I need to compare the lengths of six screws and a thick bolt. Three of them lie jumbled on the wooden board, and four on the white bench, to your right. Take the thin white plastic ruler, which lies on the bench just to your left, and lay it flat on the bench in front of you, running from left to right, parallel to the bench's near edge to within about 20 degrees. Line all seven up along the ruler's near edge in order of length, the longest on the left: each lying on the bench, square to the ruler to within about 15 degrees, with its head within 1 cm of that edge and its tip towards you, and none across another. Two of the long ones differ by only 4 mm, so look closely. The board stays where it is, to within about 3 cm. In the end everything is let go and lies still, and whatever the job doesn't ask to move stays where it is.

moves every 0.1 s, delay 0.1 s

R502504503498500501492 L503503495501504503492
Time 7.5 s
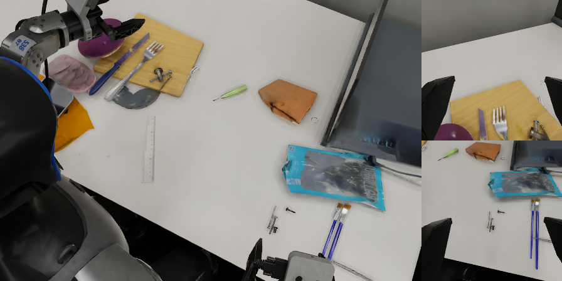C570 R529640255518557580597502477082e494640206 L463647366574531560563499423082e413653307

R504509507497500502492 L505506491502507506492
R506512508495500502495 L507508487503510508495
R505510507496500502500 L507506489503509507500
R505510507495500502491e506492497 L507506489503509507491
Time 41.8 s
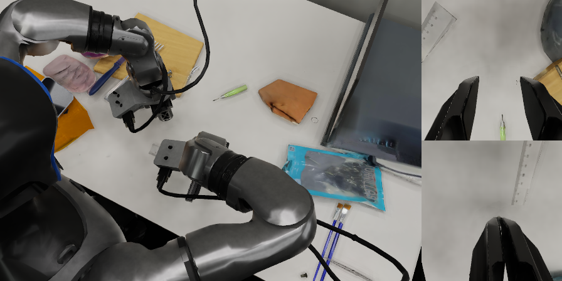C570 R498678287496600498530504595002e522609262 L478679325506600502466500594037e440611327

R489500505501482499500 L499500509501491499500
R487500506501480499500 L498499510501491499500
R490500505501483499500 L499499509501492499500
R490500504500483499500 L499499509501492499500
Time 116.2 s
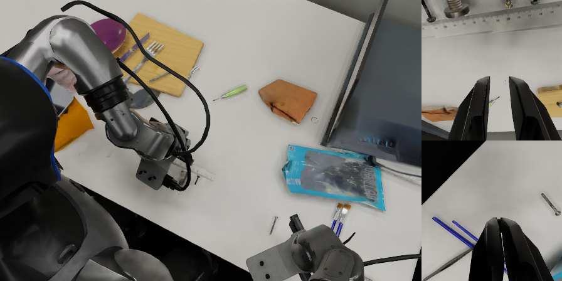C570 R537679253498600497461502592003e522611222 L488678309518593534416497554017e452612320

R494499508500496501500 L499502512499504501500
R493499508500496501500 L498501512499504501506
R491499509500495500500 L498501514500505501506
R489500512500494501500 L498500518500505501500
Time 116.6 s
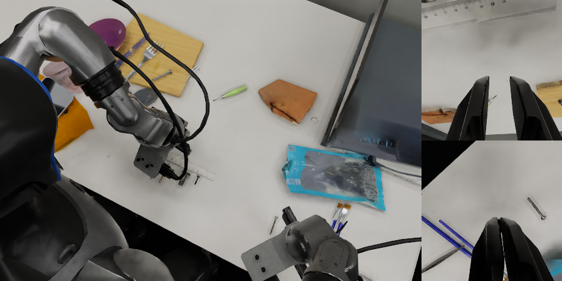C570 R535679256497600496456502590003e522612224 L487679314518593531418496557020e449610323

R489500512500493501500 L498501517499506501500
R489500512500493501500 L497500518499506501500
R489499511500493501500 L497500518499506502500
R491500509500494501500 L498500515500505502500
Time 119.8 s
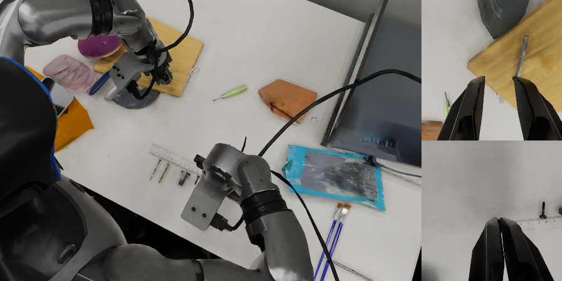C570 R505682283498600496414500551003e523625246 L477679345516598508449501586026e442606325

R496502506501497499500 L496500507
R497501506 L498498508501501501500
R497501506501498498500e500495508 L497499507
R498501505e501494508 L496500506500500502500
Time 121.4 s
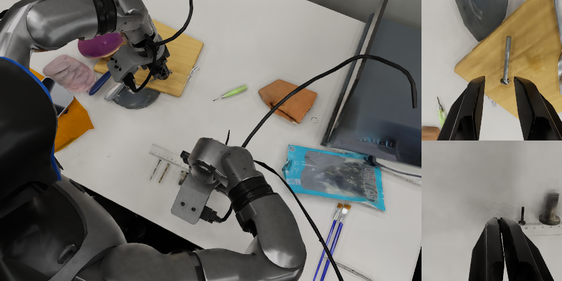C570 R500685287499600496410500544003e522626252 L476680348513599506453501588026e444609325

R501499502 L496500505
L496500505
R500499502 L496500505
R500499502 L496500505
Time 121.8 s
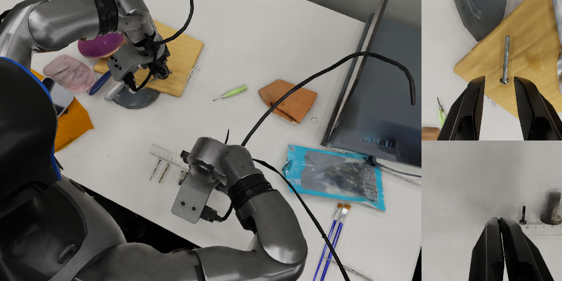C570 R500685287500600496410501544003e522625253 L476680348513599505454501589026e444609325

R500499502 L496500505
R500499502 L496500505
R501499502 L496499504
R500499502 L496499504
R500499502 L497499503
R501499502 L497499504
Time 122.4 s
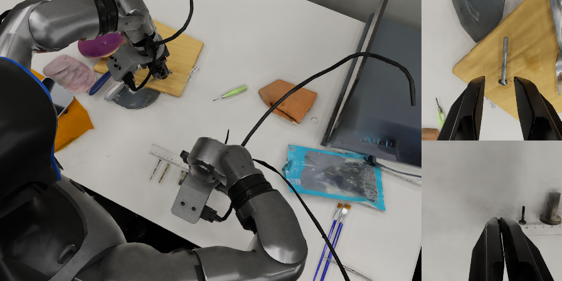C570 R500685287499600496410501544003e522625253 L475680349512599505454501589026e444609325

R500499502 L498499504
R500499502 L498499504
R500499502 L498499504
R500499502 L498499503
R500499502 L498499503
R500499502 L498499503
R500499502 L498499502
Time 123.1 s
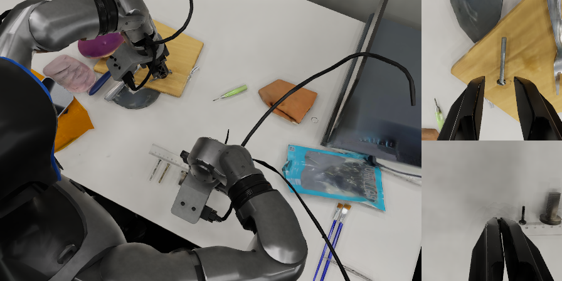C570 R500685287499600496410501544003e522625253 L475680349512599506453501588026e444609325

R500499502 L499499502
R500499502 L499499502
L499499502
L499499503
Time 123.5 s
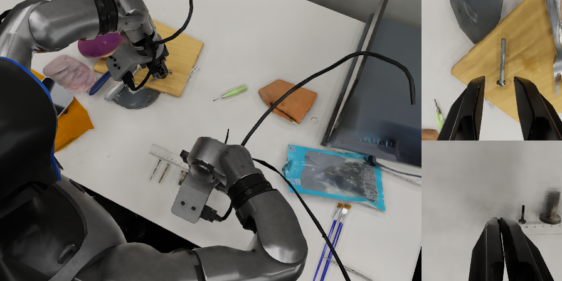C570 R500685287500600496410501544003e522625253 L475680349512599506453501588026e444609325

L499499502
L499499502
L499499502
L500499502
L499499502
R500501499 L499499502
R499502499 L500499502
R498502499 L500499502
R496503498 L500499502
R496504497 L500499502
R496504497500501500500
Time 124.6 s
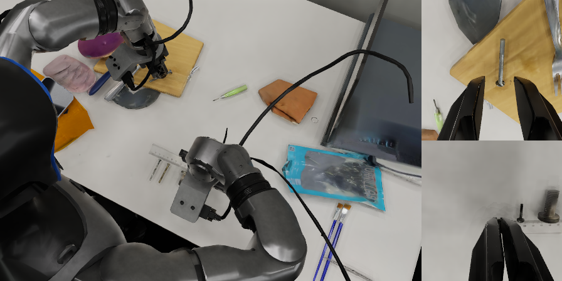C570 R500685288500600497410501543003e522625253 L474680349512599506453500588026e444609325

R497504497 L500499502
R498505498
R498505498
R499506498
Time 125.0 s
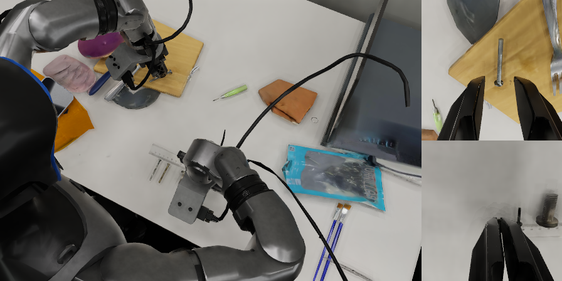C570 R499686288501600498410501544003e521626253 L474680349512599506453500588026e444609325

R499506497
R500505497
R500505497
R500506498
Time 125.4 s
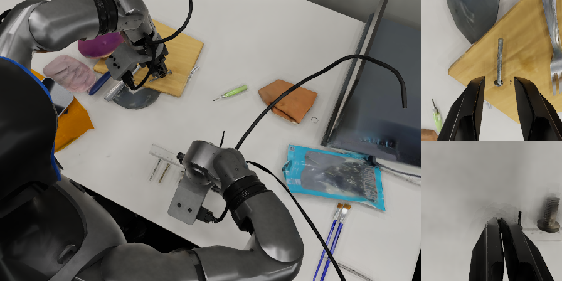C570 R499687287501600498410502544003e521627253 L474680349511599506453500588026e444609325

R500505498
R499505498
R499505497
R500505497
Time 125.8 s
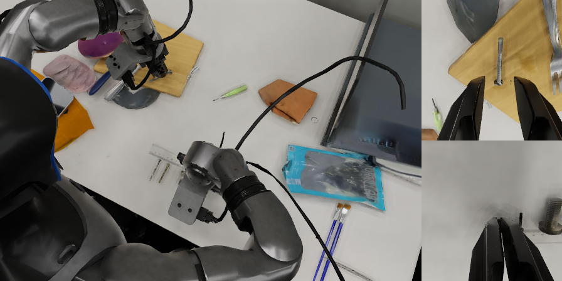C570 R499688288501600498410502544003e521627253 L474680350512599506453500588026e444609325

R500505498
R500506498
R499505497
R500505497
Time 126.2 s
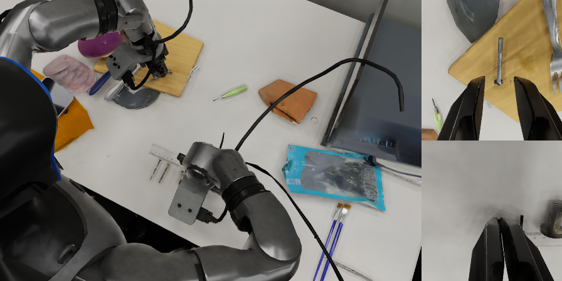C570 R499689288501600498410501544003e521628253 L474680350512599506453500588026e444609325

R500500500500500500500
hold
R500499499
hold
L499503500500500500494
L499506499499500500494
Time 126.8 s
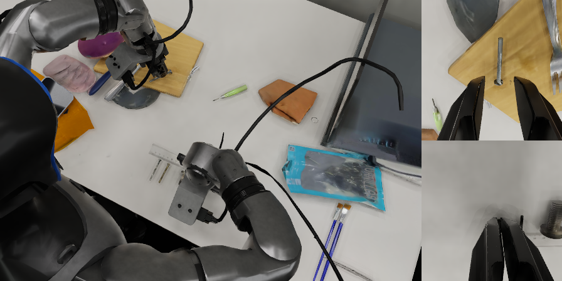C570 R499689288501600498410501543003e521628253 L474680350512599506453500588025e444609325

L499506499499500500495
L498507499
L498508499
L498508499
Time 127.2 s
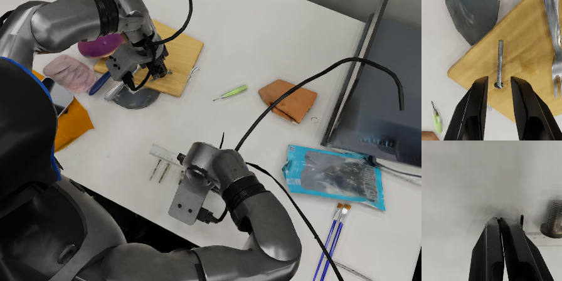C570 R499689288501600499410501543003e521628253 L474682349512599506453500588020e444610325

L499508499
L499509500
L499507500
L499506500
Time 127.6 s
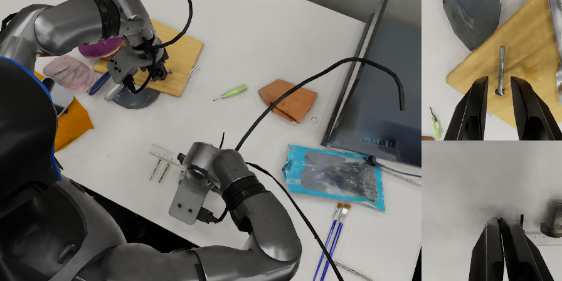C570 R499689288501600499410501544003e521628253 L474684349512599506453500588020e444612325

L499506500
L499507499
L498507499
L498507499
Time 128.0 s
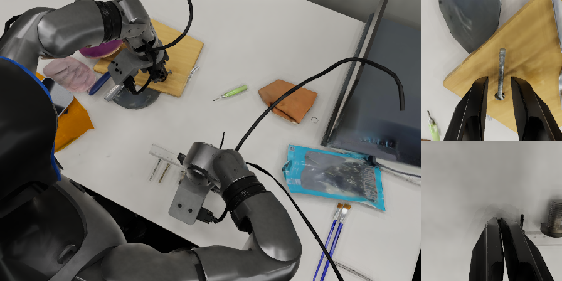C570 R499689288501600499410501544003e521628253 L474685349512599506453500588020e445613325

L498507499
L499507500
L498507500
L500500500
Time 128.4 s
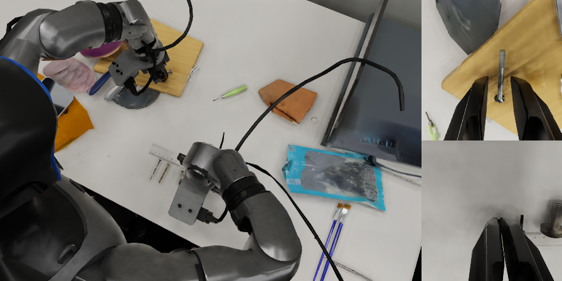C570 R499689288501600499410501544003e521628253 L474686349512599506453500588020e445614325

L500500500500500500500
hold
hold
hold
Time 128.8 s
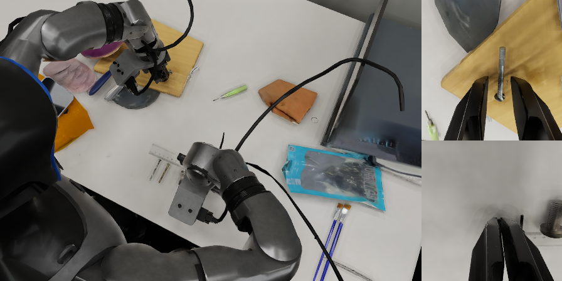C570 R499689288501600499410501544003e521628253 L475686350512599506453500588020e446614324

R500501501 L499502499
R501501503 L499503499
R501501503 L500502499500500500494
R501500502 L500502499500500500494
L499502499499500500491
R501500502 L499502498499500500492
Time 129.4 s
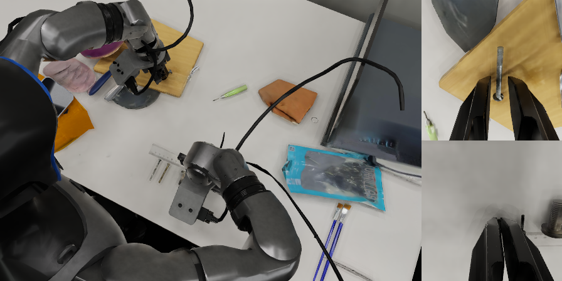C570 R499689288501600498410501544003e521628253 L475686350512599507453499588015e445614324

L499502498499500500494
L499503499499500500495
L499502499
L499502499
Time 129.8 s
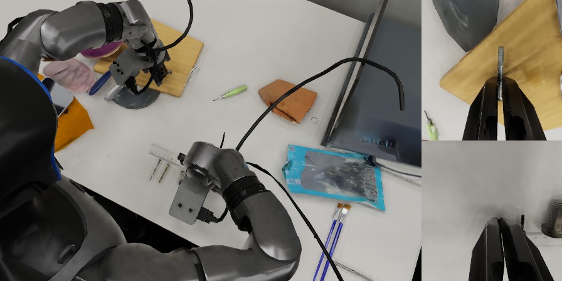C570 R499689288501600498410501544003e521628253 L475686350513599507453500588004e445614325

L499502499
L499502499
R500500500500500500514 L499498499500500501504
R500500500500500500507 L498494499
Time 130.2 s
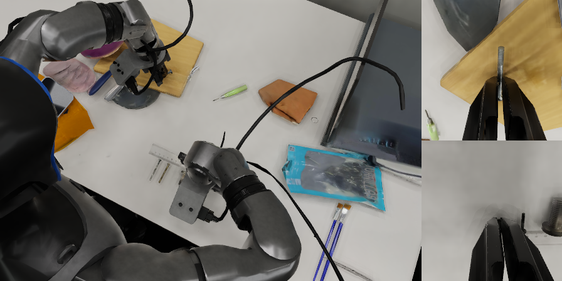C570 R499689288501600498410502544003e521628253 L475686350513599506453501588004e445614324

L499492499
L499492499
L500492498
L500494499
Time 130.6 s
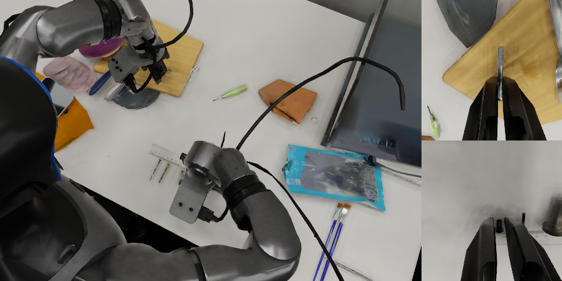C570 R499689288501600498410502544010e521628253 L475683350512599507454499589004e445612325

R499495500 L500495498
R499491500 L501493499
R499490500 L501494499
R500491500 L501496498
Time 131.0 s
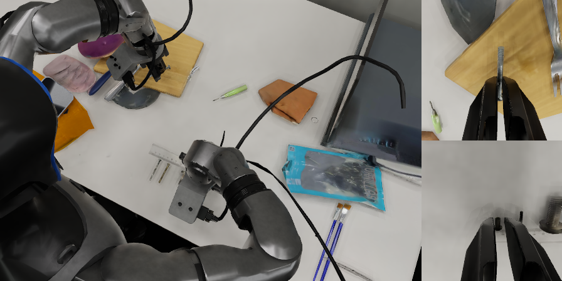C570 R499688288501600498410501544010e521627253 L475681350512599507454499589004e444610325

R500493501 L500498498
R500494501 L501498499
R500494501 L501498499
R500494500 L501498499
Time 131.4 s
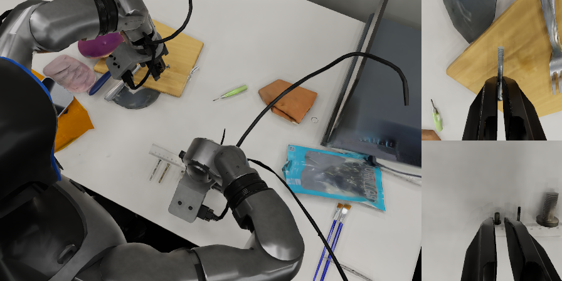C570 R499686288501600498410501544010e521626253 L474681350512599507454499589004e444610325

R500494500 L501498499
R500494501 L501498499
R500494501 L502498499
R500494501 L502498499
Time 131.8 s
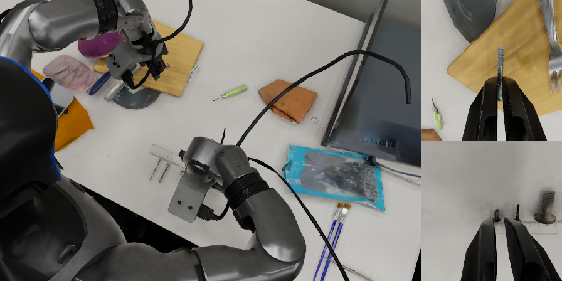C570 R499685288501600498410501544010e522626253 L474680350512599507454499589004e444609325

R500494500 L501498499
R500494501 L502498499
R500494501 L502498499
R500496501e502492502 L502499499
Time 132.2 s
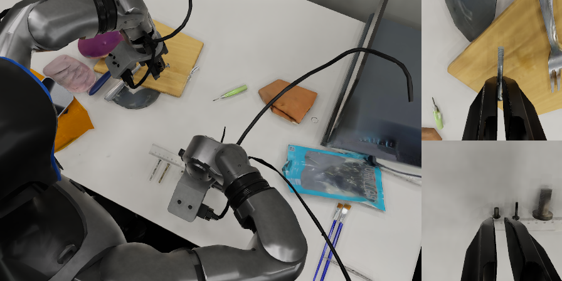C570 R499683288501600498410501544010e522625253 L474680350512599507454500589004e444609325

R500497500e502493502 L502499499
L502499500
R498500498 L502499499
hold
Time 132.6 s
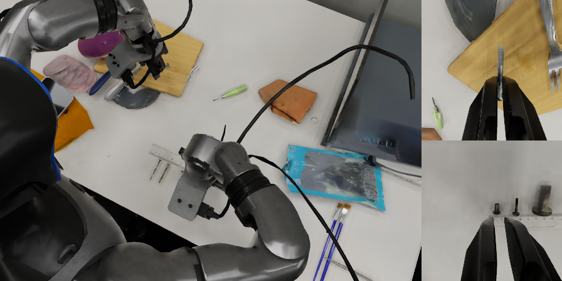C570 R499682288501600498410502544010e522623254 L474680350512599507454499589004e444609325

hold
hold
hold
hold
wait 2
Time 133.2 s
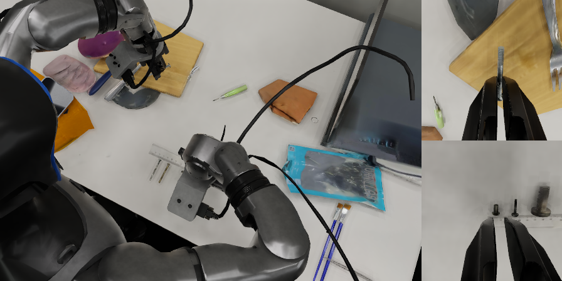C570 R499682288501600498410501544010e522623253 L475679350512599506453500588004e444609325

hold
R506499498 L500500497500499499500
R511497496501500499500 L500500493499498498500
R515496494 L501500489498497497500
R515496495 L502500488498497496500
R515497495501498499500 L502500487499497496500
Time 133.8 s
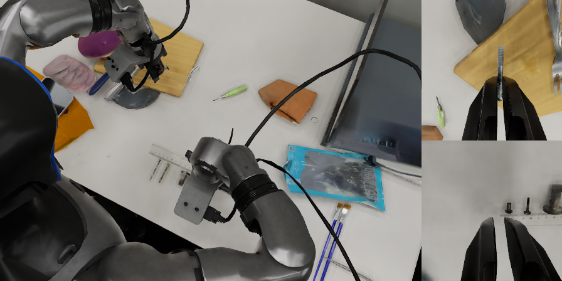C570 R503681286501600498411502545010e523621251 L474679348513599506451502587004e441608326

R515497495 L502500487499497496500
R517496496 L503500487498498496500
R517497495501499498506 L504500485499497496500
R517498495501499498506 L505500483499496496500
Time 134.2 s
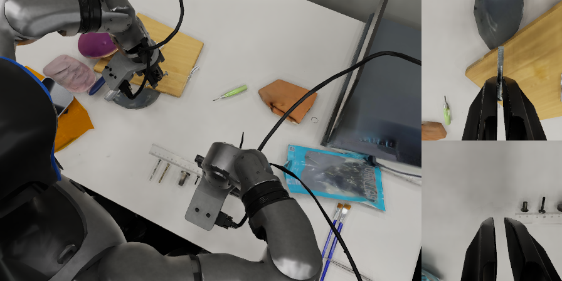C570 R507680284501600498410502544010e525619248 L474679344517598506448504585004e437606327

R517499494 L506500480499495496500
R517499493 L506500480499494496500
R517499492 L506499480499494496500
R516500491501499500500 L505499480499494496500
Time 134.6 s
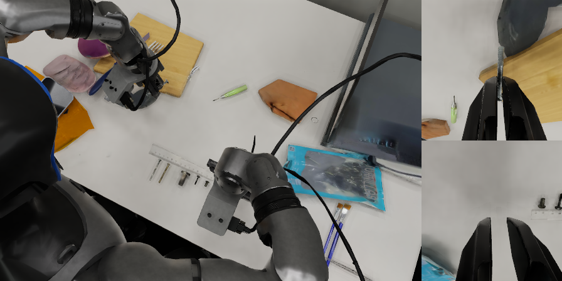C570 R512679282502600500410502543014e525616245 L475679339519598507443506582004e434605328

R512501494 L505499485499496497500
R512501494 L504500485500496497500
R511502494 L503500483500495498500
R513502492 L503500480499494498500
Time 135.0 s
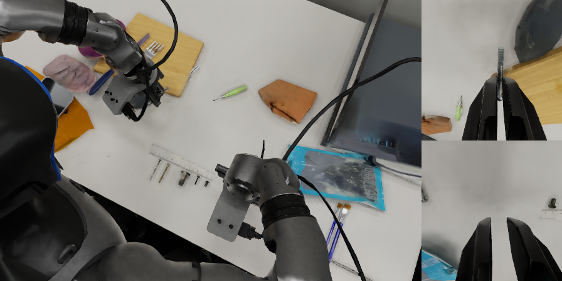C570 R515678281501600501409501541014e525615243 L475679335521597509439507579004e432605328

R513502492 L502501479499494499500
R514502493499499499500 L502501479499493499500
R514502492 L501501479499493499500
R512502493 L501500481499494499500e496508502
